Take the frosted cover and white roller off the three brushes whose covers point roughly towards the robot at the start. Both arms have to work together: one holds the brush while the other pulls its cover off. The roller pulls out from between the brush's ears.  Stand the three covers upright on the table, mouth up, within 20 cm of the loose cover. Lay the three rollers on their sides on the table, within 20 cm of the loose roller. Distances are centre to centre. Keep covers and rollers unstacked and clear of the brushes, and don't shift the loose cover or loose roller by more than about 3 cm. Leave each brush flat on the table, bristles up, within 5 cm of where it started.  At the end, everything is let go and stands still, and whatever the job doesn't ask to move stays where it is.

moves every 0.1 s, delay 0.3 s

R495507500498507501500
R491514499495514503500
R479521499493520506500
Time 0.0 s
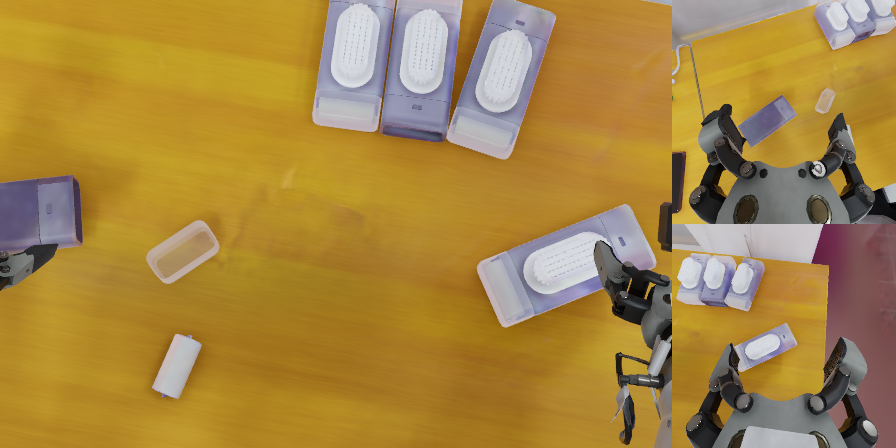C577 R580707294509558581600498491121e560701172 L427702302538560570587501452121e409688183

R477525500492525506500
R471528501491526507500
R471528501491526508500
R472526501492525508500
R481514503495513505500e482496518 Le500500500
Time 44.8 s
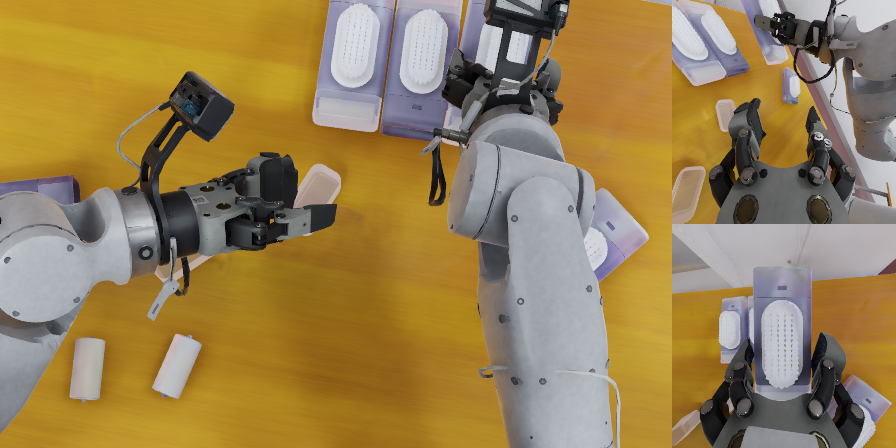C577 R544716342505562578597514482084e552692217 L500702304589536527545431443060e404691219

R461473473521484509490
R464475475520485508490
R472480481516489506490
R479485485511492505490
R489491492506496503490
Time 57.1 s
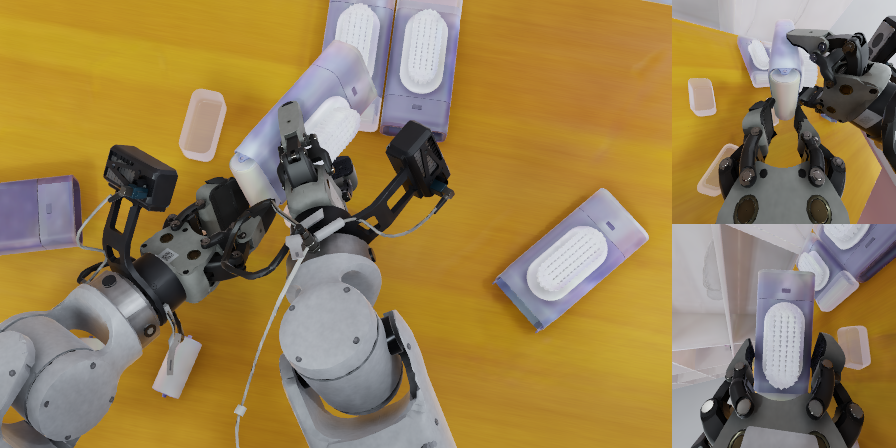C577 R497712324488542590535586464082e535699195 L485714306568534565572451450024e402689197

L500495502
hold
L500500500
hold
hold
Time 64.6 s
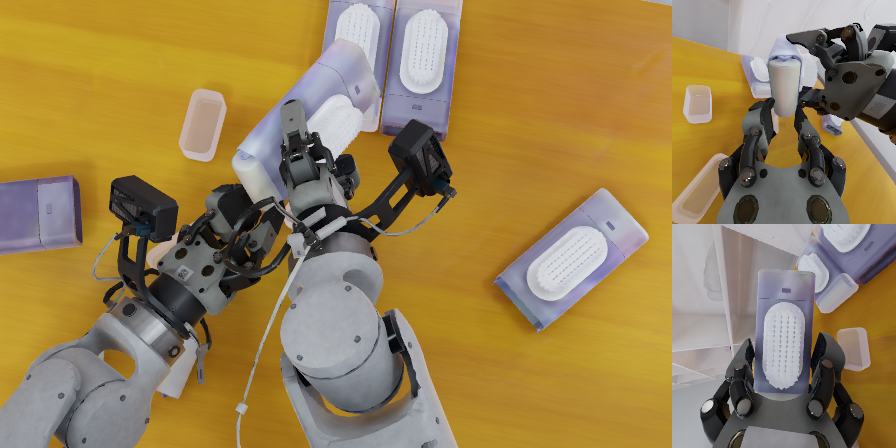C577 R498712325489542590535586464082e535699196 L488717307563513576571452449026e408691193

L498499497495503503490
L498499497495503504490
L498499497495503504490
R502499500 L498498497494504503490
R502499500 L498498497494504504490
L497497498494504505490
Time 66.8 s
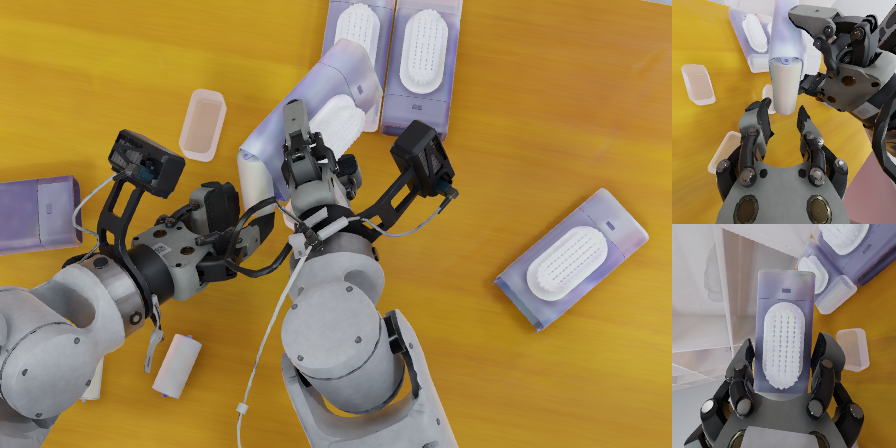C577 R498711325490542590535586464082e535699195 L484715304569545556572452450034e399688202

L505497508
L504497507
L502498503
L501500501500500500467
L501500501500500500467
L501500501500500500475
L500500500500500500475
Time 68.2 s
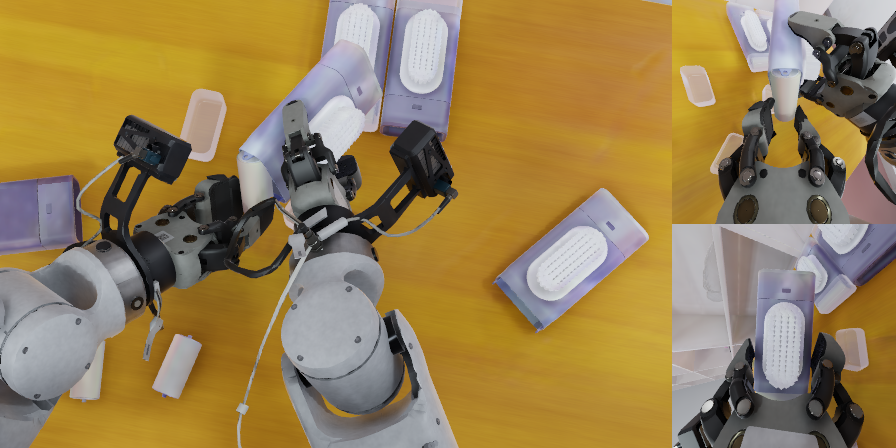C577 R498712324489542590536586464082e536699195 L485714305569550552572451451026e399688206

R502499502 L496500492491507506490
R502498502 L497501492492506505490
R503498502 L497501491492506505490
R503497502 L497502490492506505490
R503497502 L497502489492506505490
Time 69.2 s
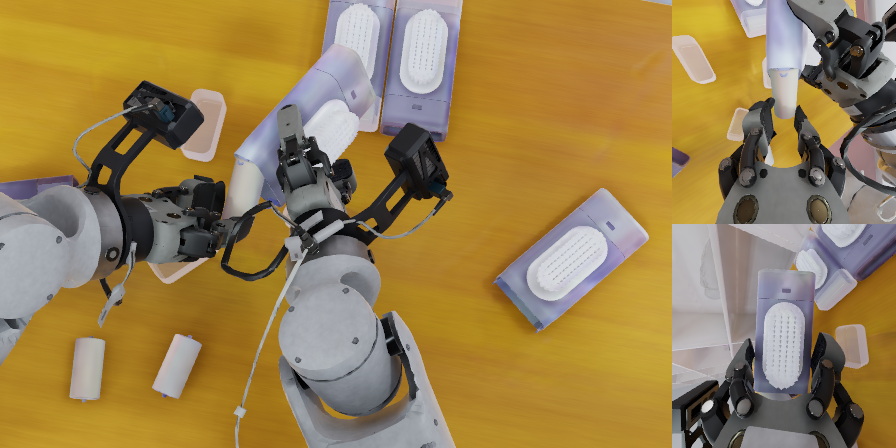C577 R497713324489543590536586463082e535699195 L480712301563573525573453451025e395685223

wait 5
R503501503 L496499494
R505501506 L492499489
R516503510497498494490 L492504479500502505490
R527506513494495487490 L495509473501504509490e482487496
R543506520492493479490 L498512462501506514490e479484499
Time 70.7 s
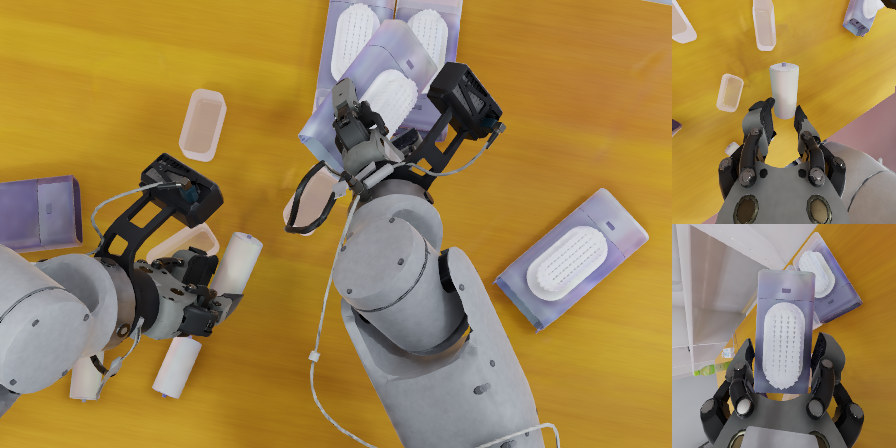C577 R515716332494558581563566458082e553695211 L476717282548586519578469445025e387679222

R557507526489491472490 L496520450501509518490
R559507526489491471490 L497524452500508515490
R552522525491493476490 L496533465499505509490
R543537524494495481490e480487517 L493538479500504504490
R523548514496497490490e470499509 L490536488
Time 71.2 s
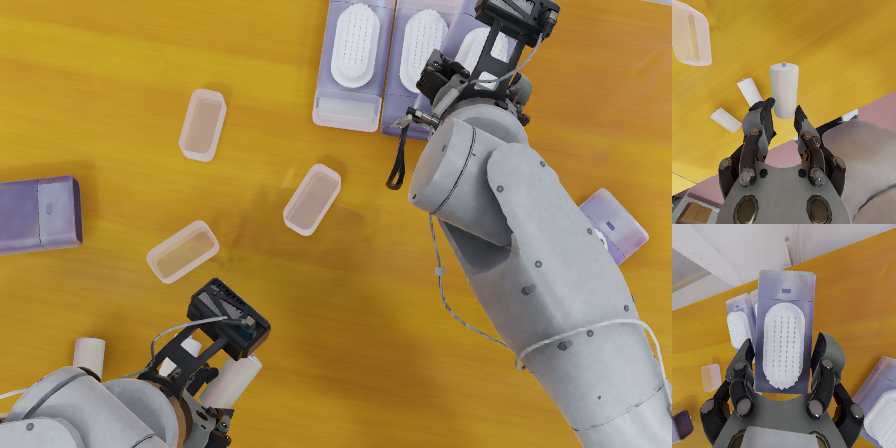C577 R542722343512572568591518464082e570680230 L474727256520597516576495435025e385675228

R505549507497500498490 L491530489
R498537502 L495521494
R498526499 L497517495
R499510500 L499509497e500499502
R500504499 L499504498e500499504
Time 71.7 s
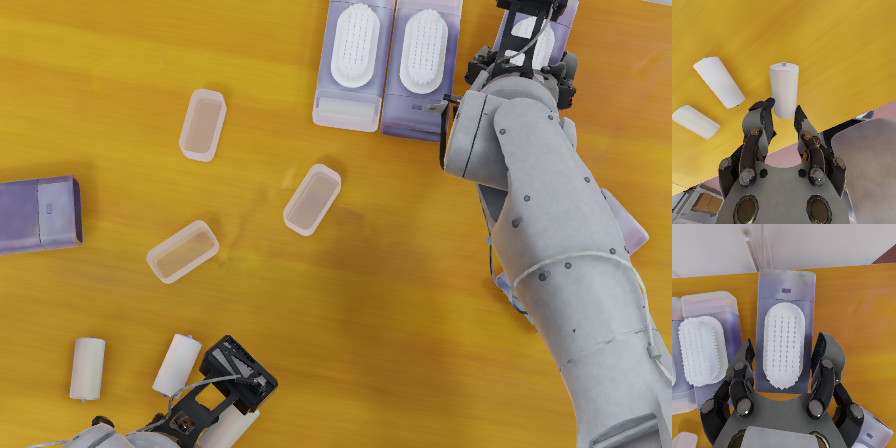C577 R557739352524573564595495470082e563673238 L471742249515598516573499432025e384675227

hold
hold
hold
hold
R500500500500500500523 L500501500500500500520
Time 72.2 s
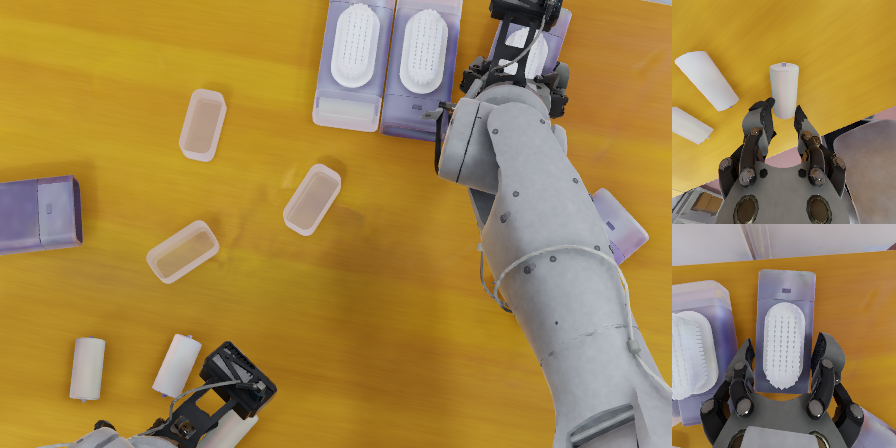C577 R557744352524574563595495469082e559672239 L471745248515598515573499432025e384675227

R500500500500500500523 L500501500500500500520
R500500500500500500520 L499500500500500500517
R500500500500500500505 L500499499
hold
hold
hold
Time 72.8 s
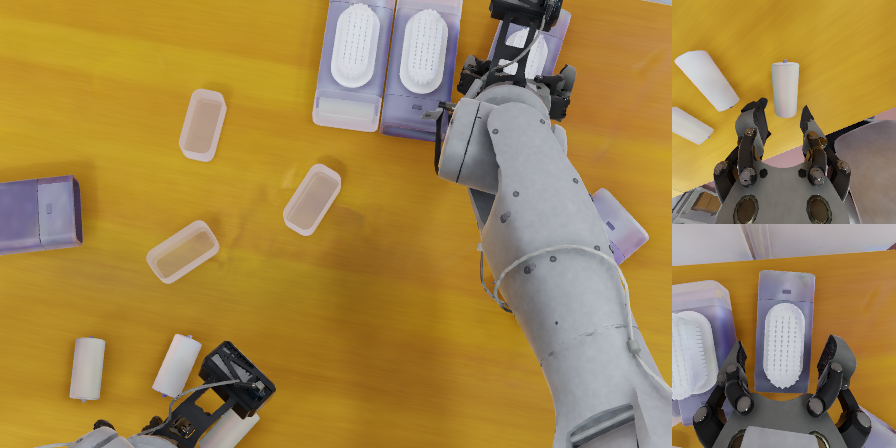C577 R557744352524574563595495469104e560673239 L470745248515598515573499432043e384675228

R499485498 L503484503
R499471496 L506467506
R495455491502497503460 L513453523502499499540
R493449484502495505460 L516449533504497498540
R485457471503489512468 L520466553507493497540
R476470461505484518488 L519486567509492497525e519496535
R476482453504483520500e535527450 L519498572508489497513e522504524
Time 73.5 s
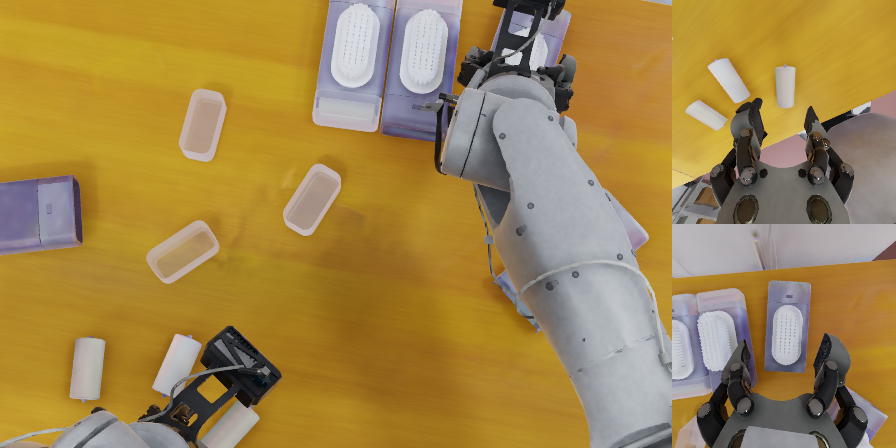C577 R554731349520575563596498471083e568674235 L473732251514598514574499433065e386674233

R476484452504483520500e525525450 L519499572508488497505
R474484452504484521500 L520499570508488497500
R475484453504484521500 L519500570508489496500
R475484453504483520500 L519500570508489496500
R475484454504483520500 L518500569507489497500
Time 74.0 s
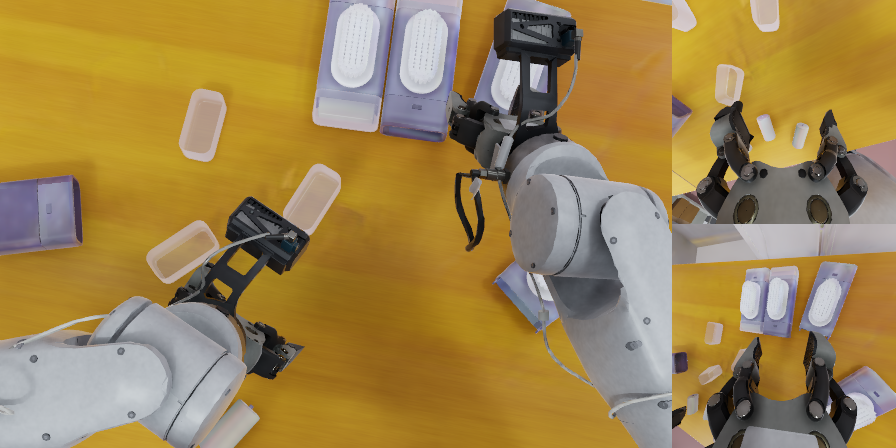C577 R539715330477568570595532501061e585683216 L484727283516594529584502446099e397674248

R477485457503485519500 L519499569507489497500
R479487461503487517500 L519499569507489497500
R483491470503489513500e497508478 L519500569507489497500
R488495477501492509500e495507484 L519499568507489496500e551503510
R494498488500496505500 L517499564507489496500e552500508
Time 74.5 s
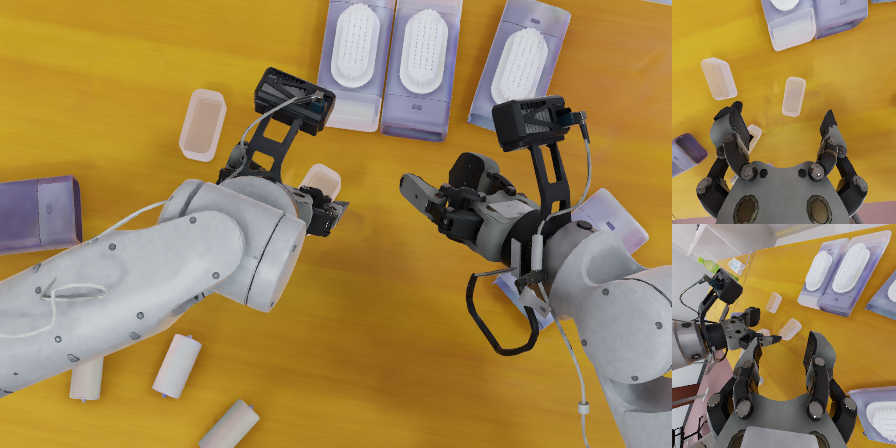C577 R523705309435545561572562531061e591688197 L494727317515588545593503464100e414677255

R498500495 L517501559506489496500
L513501546504492498500
L510499534503494498500
L505499518501497499500
L502499506
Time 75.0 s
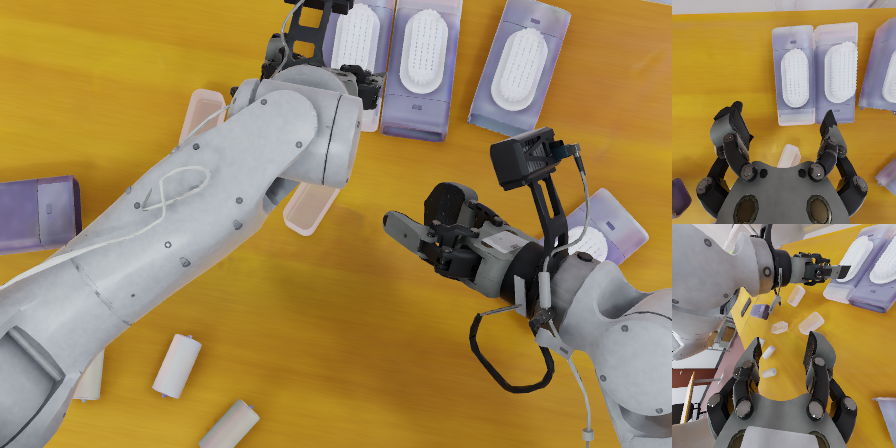C577 R519703302425536556562568540061e590690192 L504728348511581558598500482100e436677260

hold
hold
hold
hold
hold
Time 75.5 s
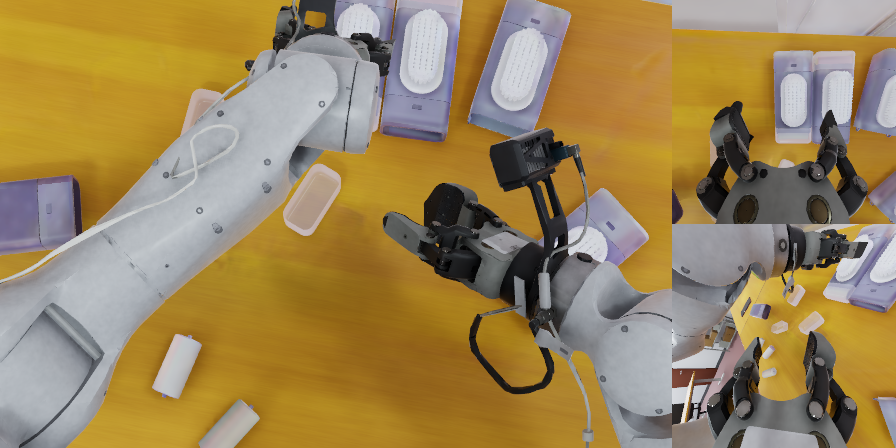C577 R519703301425536556562568540061e590690192 L505728355509580559599499485100e444673262

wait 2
L502511504502500500500
L503522509504500500500
L503529508503500500500
L502529507502500500500
L501525504
L499522501
L493513501
L487506501
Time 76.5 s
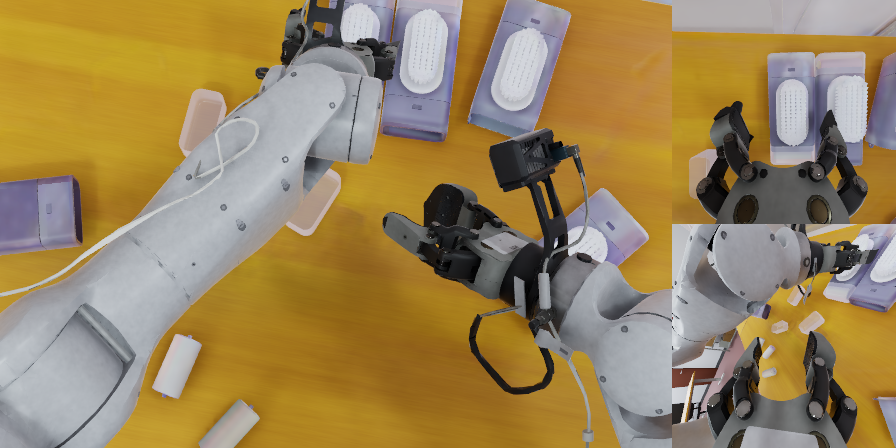C577 R519703301425536556562568540061e590690192 L507739359510576564599500485100e450673260

L481502502
L478503501
L491503500
L504503498
L510504498
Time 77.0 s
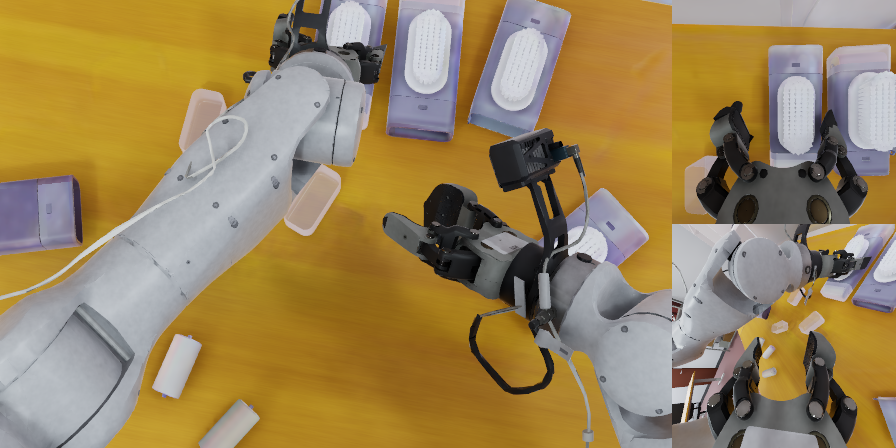C577 R519703301425536556562568540061e590690192 L503741360511576564599499485100e450674260

L509504500
L504505499
L501504499
L499502501500500500460
L500501500500500500460
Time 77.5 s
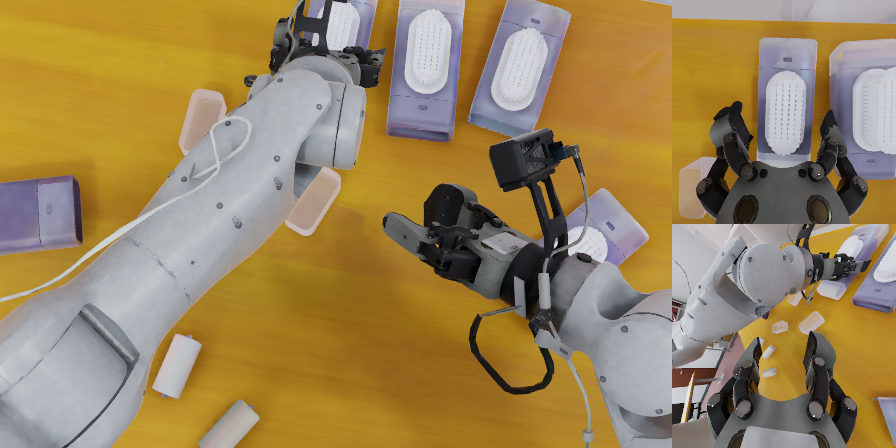C577 R519703301425536556562568540061e590690192 L504744360510577563599500485100e451674260

L501499500500500500460
L500500500500500500460
L500501500500500500460
L500501500500500500460
L500485497
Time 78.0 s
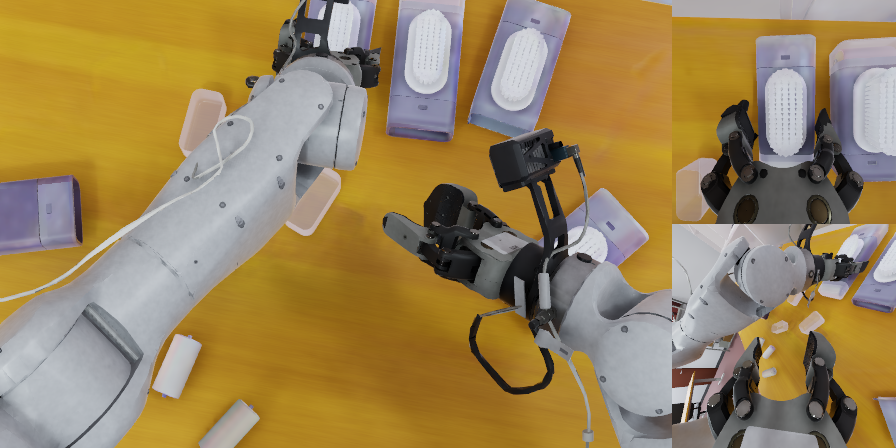C577 R519703301425536556562568540061e590690192 L504744360510577563599500485086e451673260

L499470495
L500451493503501498460
L501441489504502497460
L505444479511507491460e461523479
L508451471517511485490e457533462
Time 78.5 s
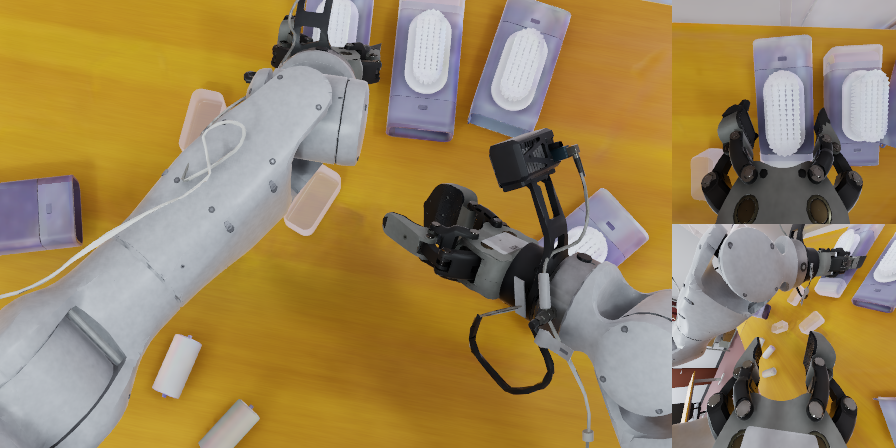C577 R519703301425536556562568540061e590690192 L504736358510577563599499485084e446676259

L506467462518511483490
L506469463518512482490
L508471462518512482490
L505471463518511482490
L506474464516511484490
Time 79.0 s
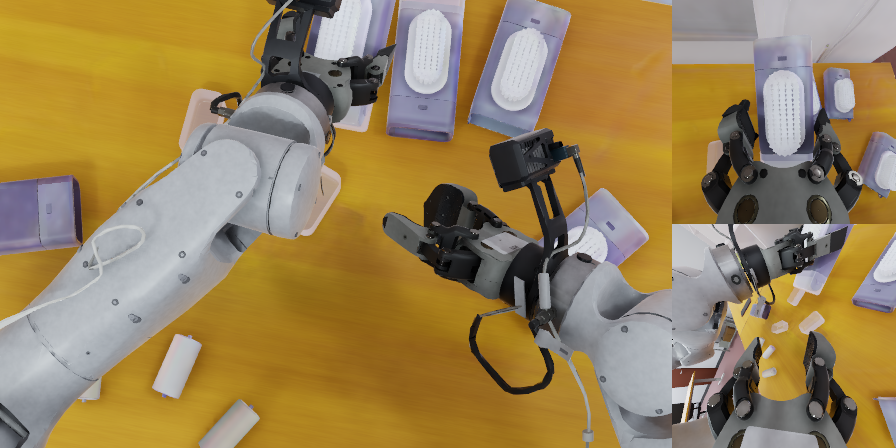C577 R519703301425536556562568540061e590690192 L508711345536555575593483468084e427686247

L504476468515510486490
L503481476512508489490
L502487482509505491490
L500493491505502496490
L499499497
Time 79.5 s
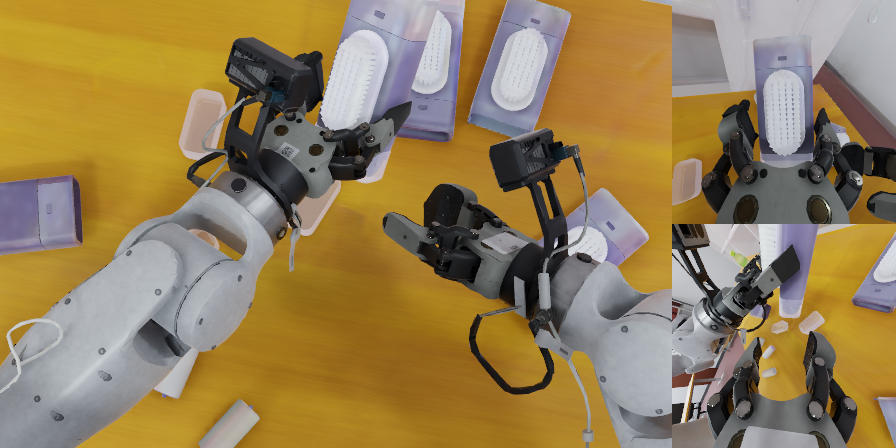C577 R519703301425536556562568540061e590690192 L512696328563517576576470443084e414692229

hold
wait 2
R492502508497502497500
R484505516494503495500
R476505519497501497500
R475507518
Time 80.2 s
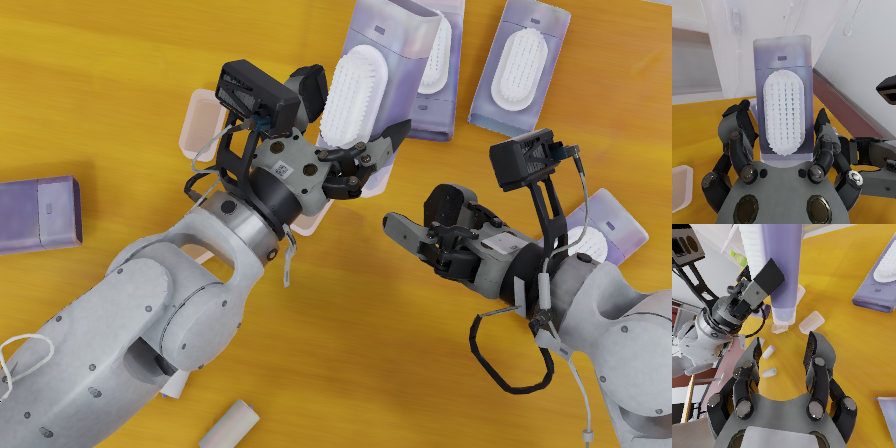C577 R519704302426537556563568538061e589690192 L512694325566509574573469439084e411692225

R479510515
R482509513
R490504508500500500460
R495500503500500500460
R499499502500500500460
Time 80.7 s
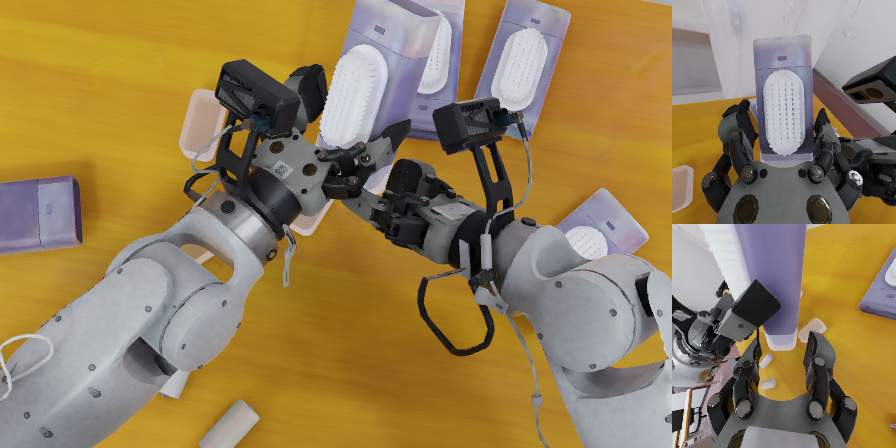C577 R509708310428542555566567534061e583691201 L512694325566509574573470439084e411692225

R500500501500500500461
R500500501500500500461
R500501501500500500461
R500504498
R499507495
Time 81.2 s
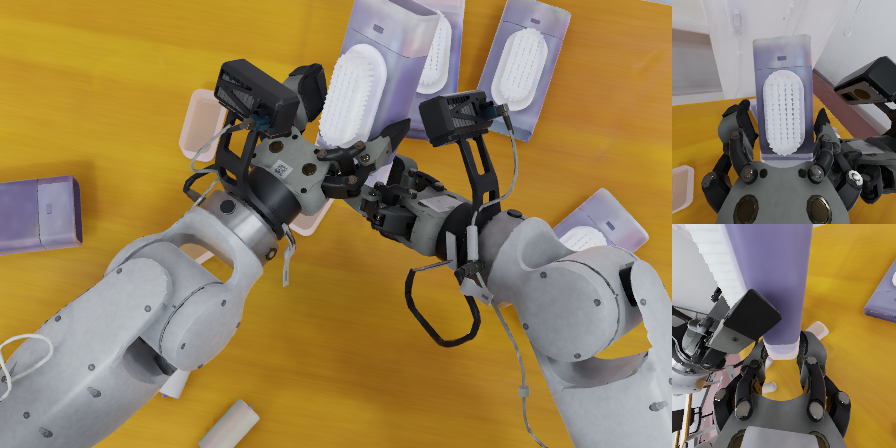C577 R507708311428542555566567534040e582691203 L512694325566509574573470439083e411692225

R497512490
R496516485
R494520481 L500498501
R493523478 L499496502
R503512480 L500498501
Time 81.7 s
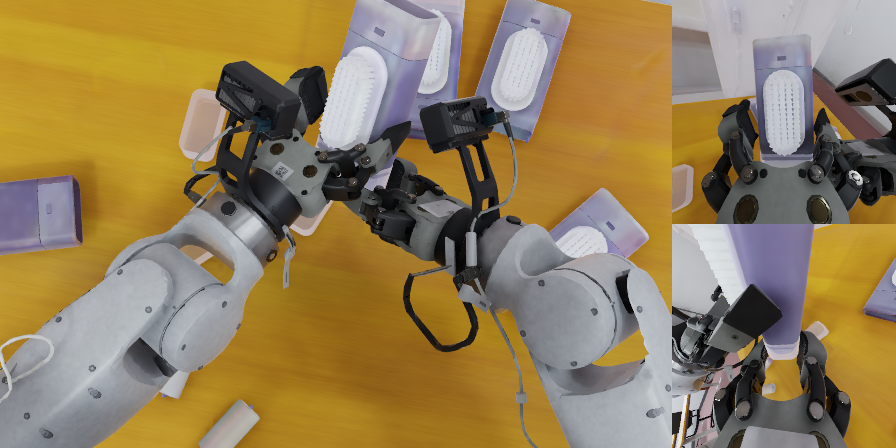C577 R507709310428541557566567535040e582692201 L512695325566510574573470439083e411692225

R512501480
R523492479e514498475 L496503500495496495490
R529487478e517495473 L491506501491492491490
R521494478506501492490 L487511499486487487490
R512505477511502484490 L484513499483484485490
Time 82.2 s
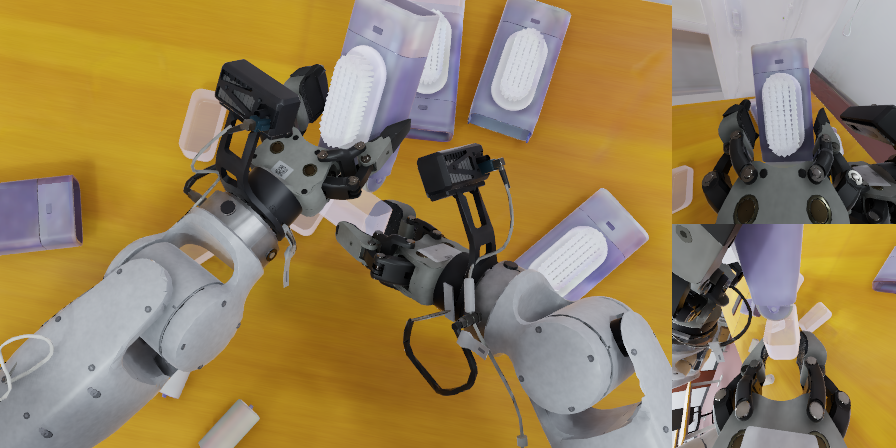C577 R508715300428542555565567535040e584693193 L511694325566509575573468440082e412692224

R493516479513501479490 L484514498482484483490
R482524484514500477490 L483514498482483483490
R475525485514500477490 L483514498482483483490
R474524485514500477490 L484513498482483482490
R480513489508499488490 L490508499489490489490
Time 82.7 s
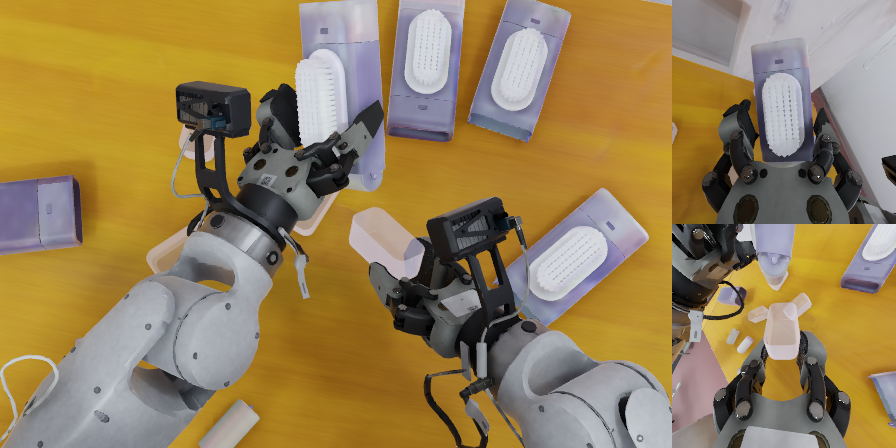C577 R515717292442550565581542541040e590691182 L504699326548517586573438471082e420696214

R488504494 L498503498497497497490
hold
L500502499
L500502499
L500502499
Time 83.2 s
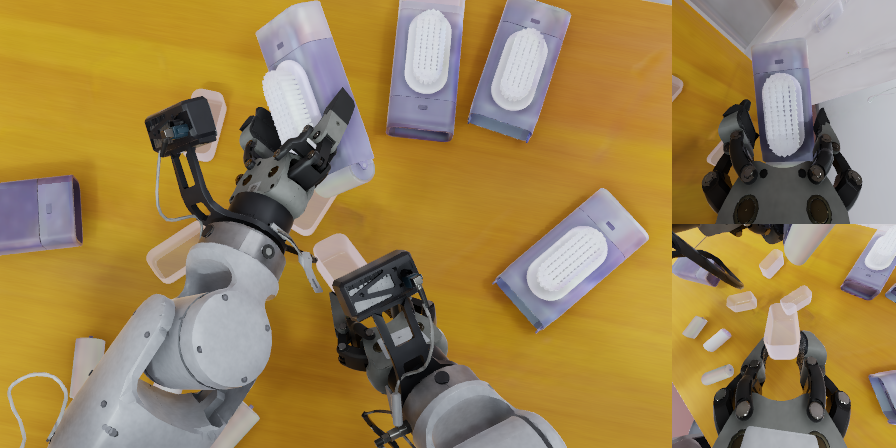C577 R507724288455553572588515544040e587693182 L499702326536526590563423497082e430697207

L500502499
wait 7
R498517499502500496490
R495533498504500493490
R492546494503500492490
R491547494503501492490
R493537494502500495490 L502498500
R496524496 L501498500
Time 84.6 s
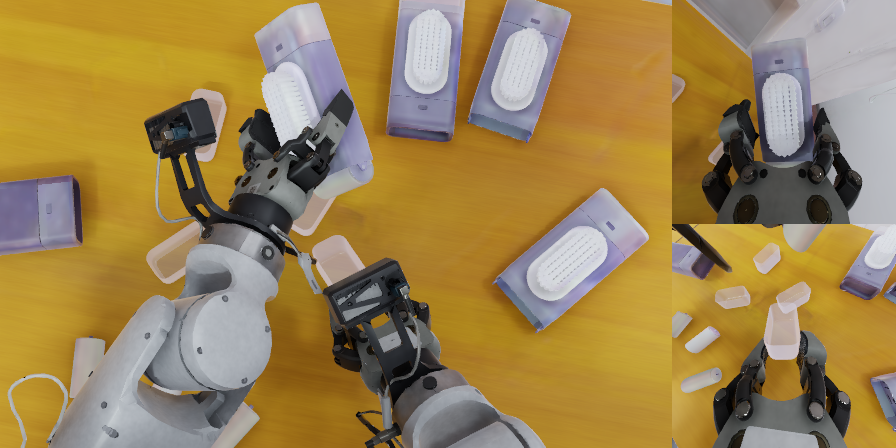C577 R507731289459552575589507544040e585694182 L499703325536527589564423497082e429697206

R499511499
R499504499
hold
hold
hold
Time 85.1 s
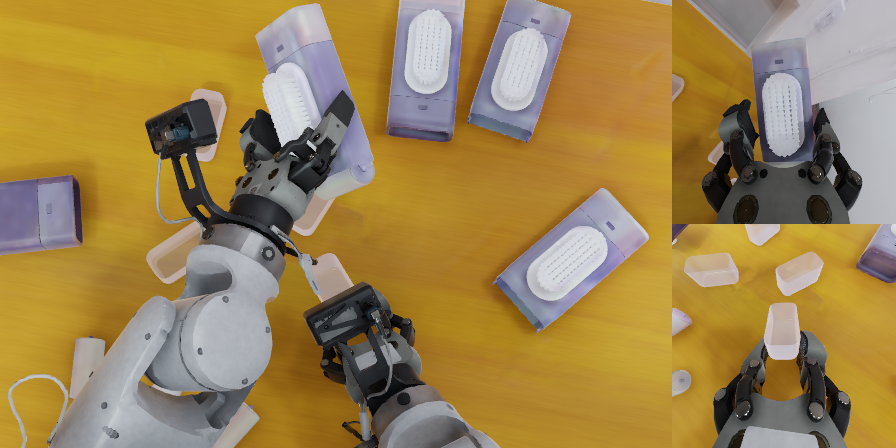C577 R505744287462552576590500544040e581696181 L499703325536527589564423497082e429697206

R500501500500500499520
R500501500500500499520
R500500500499500500517
hold
hold
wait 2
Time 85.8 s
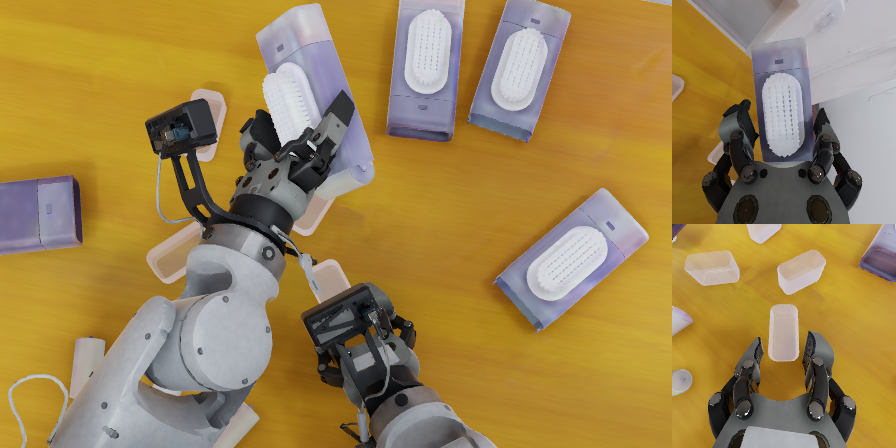C577 R504745287462553576590500545058e581695181 L499703325536527589564423497082e430697206

R501483499 L500504499496497497490
R501466498 L500507499492495493490
R506450504503502507488 L500509498489493491490
R511445508505503513488 L498512498487491491490
R520458513507505520492 L500509498490492492490
R523473516508506526500 L500508499492494494490
R528485517507507527500 L499507499495497497490
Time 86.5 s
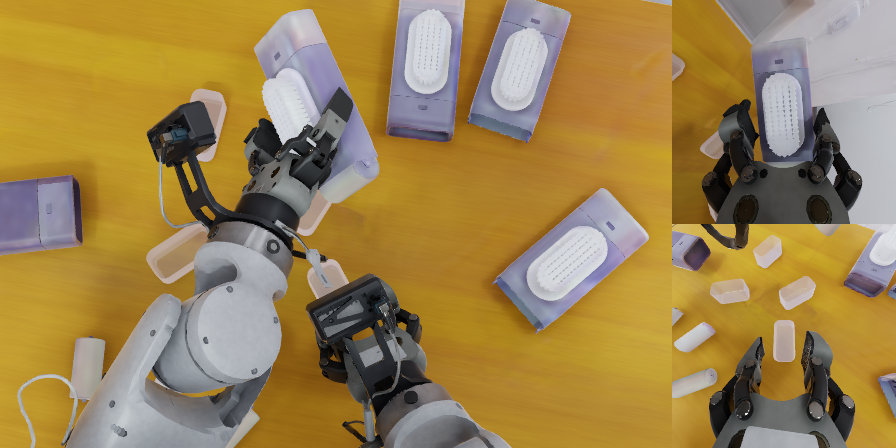C577 R505730288460549577590506543051e584694180 L499705325532534588556418511082e435697205

R528486518507507527500 L499504499
R516486521506506523500e482509494 L499502499
R504486523505505520500e474513503 L499502499
R487487520503503512500 L499502499
R479493517501502504500 L499502499
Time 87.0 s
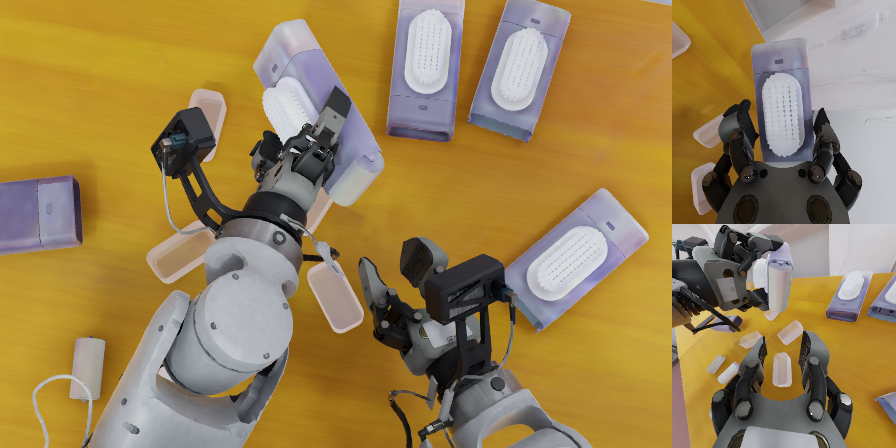C577 R516715296452515587583539539046e585693173 L500707324529540587549416522082e441697203

R483495510
R493498503
hold
hold
hold
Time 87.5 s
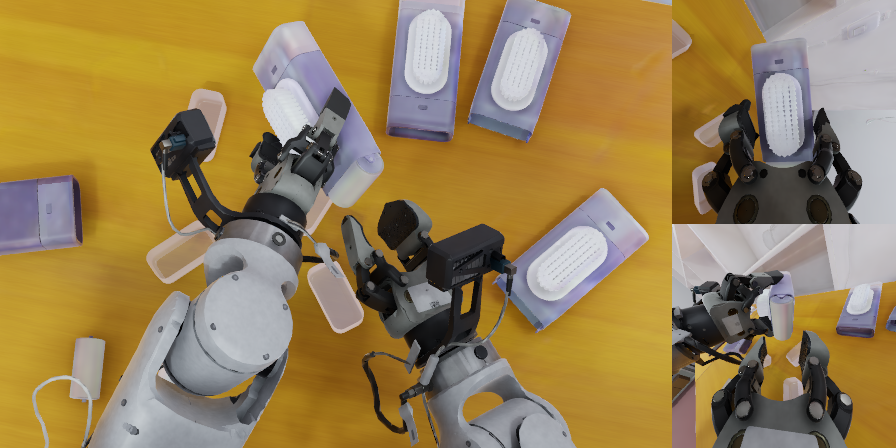C577 R511710304454504589578549538046e576697177 L500708324529540587549416523082e441697203

R495505503499500499494
R490509505499500499494
R489507506499499500490
R491505506499500501493
R494502507
R494501507
R497499505501500500492
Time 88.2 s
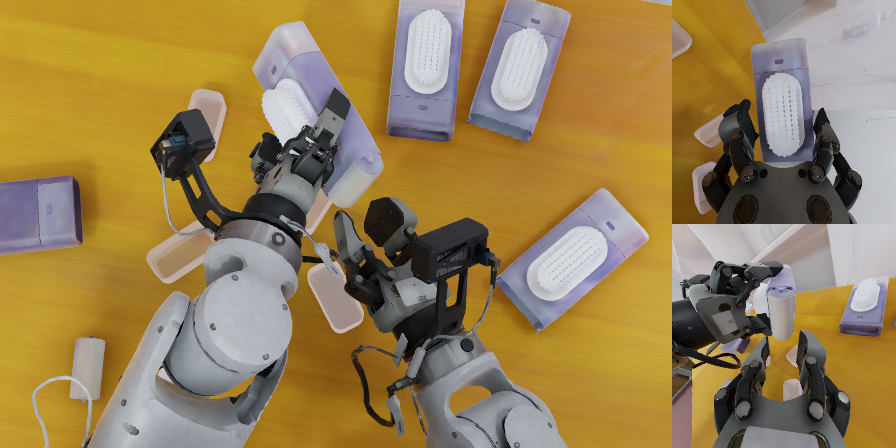C577 R508713306454506589579549537037e574698179 L499708324529540587549416523082e441697203

R498499502500500500492
R499500500500500500495
hold
hold
hold
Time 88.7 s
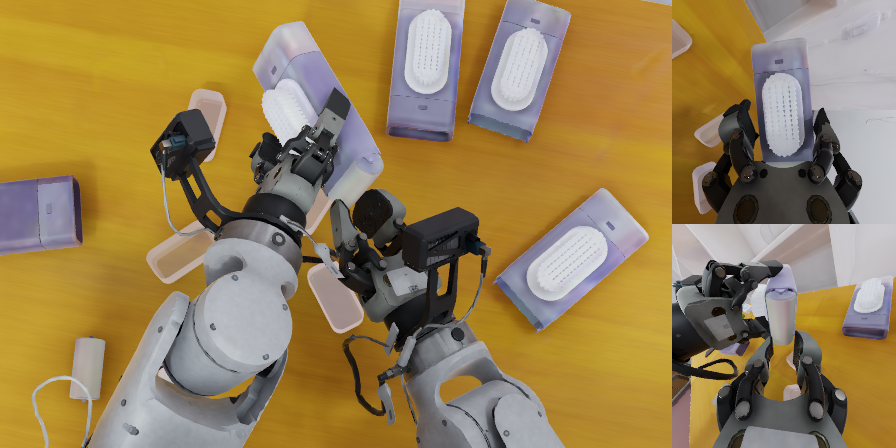C577 R506714308455506589579549537027e572699182 L499708324529540587549416523082e441697203

R499500502
R499500503
R499500503500500500473
R500500501500500500473
R501500501500500500476
R501500501500500500476
R501500501500500500476
